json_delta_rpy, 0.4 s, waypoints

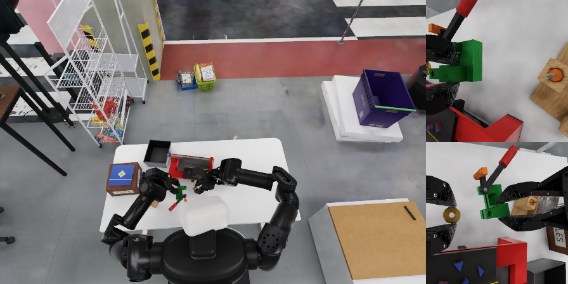R 413 54 117, 7 57 -82, 99 -14 -1, 27. L 418 154 113, 4 -44 -90, 100 6 1, 26. Camera -113 -26 1424, 55 -2 -84, -4 -100 0

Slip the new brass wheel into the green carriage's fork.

{"right": {"position": {"x": 4.8, "y": 29.9, "z": 6.6}, "rotation": {"roll": -0.1, "pitch": -0.3, "yaw": 0.4}, "grip": 0.00}, "left": {"position": {"x": -1.6, "y": 2.0, "z": -1.4}, "rotation": {"roll": 0.2, "pitch": 0.6, "yaw": -0.2}, "grip": 0.17}}
